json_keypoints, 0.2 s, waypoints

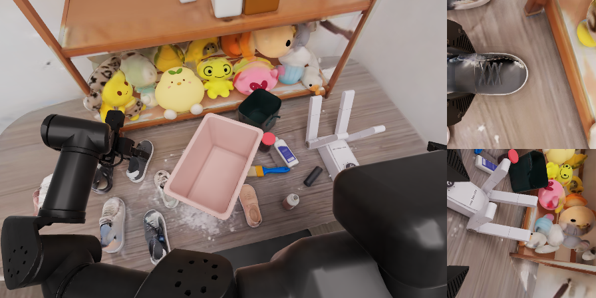R 266 -446 272, 74 34 -59, 39 -92 -3, 108. L 476 466 45, 20 -5 -98, -27 -96 0, 52. Camera 70 200 781, 46 -9 -88, -19 -98 0
{"right": {"points": [177.7, -486.3, 341.8, 241.1, -387.2, 273.7, 291.3, -504.6, 269.4]}, "left": {"points": [451.7, 472.1, 162.0, 465.7, 431.0, 44.5, 485.3, 500.1, 44.7]}}

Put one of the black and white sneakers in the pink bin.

{"left": {"points": [451.0, 468.5, 199.5, 470.9, 447.1, 82.1, 479.5, 477.5, 82.2]}}
